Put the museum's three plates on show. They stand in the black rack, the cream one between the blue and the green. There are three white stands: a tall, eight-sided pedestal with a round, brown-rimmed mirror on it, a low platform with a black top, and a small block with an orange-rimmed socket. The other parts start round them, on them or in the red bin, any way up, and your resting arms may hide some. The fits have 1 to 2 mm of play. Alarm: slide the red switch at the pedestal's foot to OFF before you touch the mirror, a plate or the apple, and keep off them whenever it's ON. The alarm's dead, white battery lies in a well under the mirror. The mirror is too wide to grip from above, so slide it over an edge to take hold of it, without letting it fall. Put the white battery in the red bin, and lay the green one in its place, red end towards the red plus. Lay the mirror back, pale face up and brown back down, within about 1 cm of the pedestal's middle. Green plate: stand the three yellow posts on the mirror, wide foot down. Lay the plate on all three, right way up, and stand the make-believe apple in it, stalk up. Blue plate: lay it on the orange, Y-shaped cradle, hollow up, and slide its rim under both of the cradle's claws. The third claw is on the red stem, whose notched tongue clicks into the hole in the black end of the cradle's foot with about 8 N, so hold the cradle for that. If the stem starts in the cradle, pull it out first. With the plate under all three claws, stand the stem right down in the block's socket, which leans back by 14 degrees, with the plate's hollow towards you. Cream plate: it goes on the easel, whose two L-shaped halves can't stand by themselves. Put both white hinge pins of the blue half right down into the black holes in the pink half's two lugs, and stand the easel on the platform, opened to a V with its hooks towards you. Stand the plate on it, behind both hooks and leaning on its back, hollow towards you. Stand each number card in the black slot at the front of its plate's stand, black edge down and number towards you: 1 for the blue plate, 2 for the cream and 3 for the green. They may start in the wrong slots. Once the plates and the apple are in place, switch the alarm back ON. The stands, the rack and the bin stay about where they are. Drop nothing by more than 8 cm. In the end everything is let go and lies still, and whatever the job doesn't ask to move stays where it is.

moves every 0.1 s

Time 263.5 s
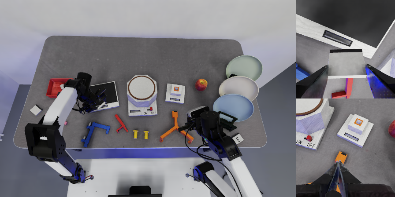C567 R546689308478571566595501531000 L444713332530595506570473566051

L523506476462478488490
L518516480468483491490
L513525484475487494490
L506527491486493497490
L502523495494496499490
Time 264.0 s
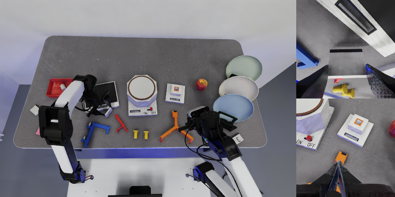C567 R546689308478571566595501531000 L450723327544587479552494585051

L500513498
L500506499
L500502499
L499502498
L499503498
L499503498
L499502498
L500502498
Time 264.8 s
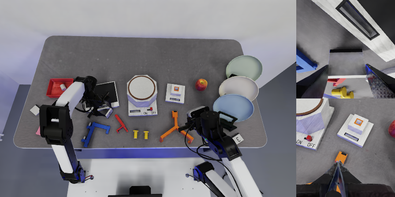C567 R546689308478571566595501531000 L450725327545587480551494586051

L500502499499501500519
L500502499499501500519
L499501499500501500516
L500497500
L494486504
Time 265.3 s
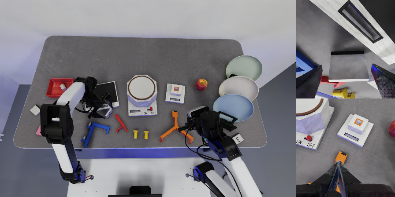C567 R546689308478571566595501531000 L450725327545587478552495586068

L489476507
L488468506504499507500
L490466502507499514500
L501473497513498523500
L508483493517497529500
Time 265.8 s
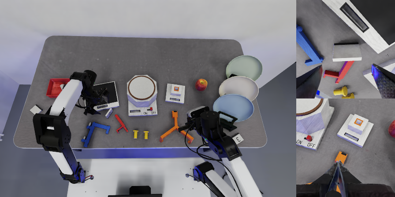C567 R546689308478571566595501531000 L448713328526596490553495585068

L510490495516497527500
L505493499515496522500
L499497501509496513500
L498498502504497506500
L497499503501497502500
